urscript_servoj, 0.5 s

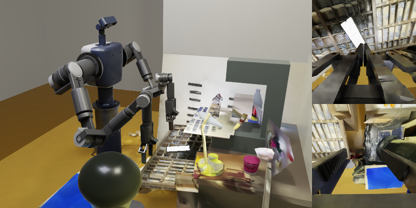R joints -57 63 88 -104 33 134 12, 464 -426 -17, 1 -2 -100, -3 -100 2, 75. L joints -124 -111 147 -86 -19 119 -55, 443 43 -49, 3 0 -100, -21 -98 -1, 2. Camera 944 -1615 747, -32 88 -34, 94 34 0
servoj([-0.9957, 1.0948, 1.5394, -1.8137, 0.5694, 2.3356, 0.2102]) # right
rq_move(0) # right
servoj([-2.1686, -1.9332, 2.5636, -1.4954, -0.3312, 2.0747, -0.9665]) # left
rq_move(249) # left

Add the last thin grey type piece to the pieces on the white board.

servoj([-2.4638, -1.8939, 2.4109, -1.2940, -0.5250, 2.0722, -1.0241]) # left
rq_move(251) # left
